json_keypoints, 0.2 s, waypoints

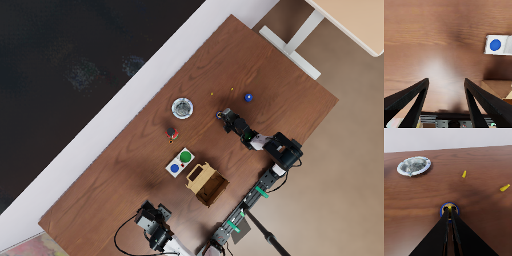R 404 -290 41, 84 -8 -53, -10 -100 0, 7. L 328 284 183, 25 1 -97, -1 -100 -1, 62. Camera 358 -5 1345, 10 -9 -99, -75 -66 -1
{"right": {"points": [303.1, -279.8, 104.8, 405.5, -276.2, 40.8, 402.9, -302.9, 40.8]}, "left": {"points": [297.9, 282.9, 299.3, 327.2, 243.0, 182.6, 328.0, 324.9, 183.6]}}

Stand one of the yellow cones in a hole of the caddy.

{"right": {"points": [301.0, -280.4, 106.8, 403.6, -279.1, 43.6, 401.5, -301.1, 43.5]}, "left": {"points": [297.8, 283.0, 299.4, 326.9, 243.5, 182.6, 327.8, 324.3, 183.5]}}
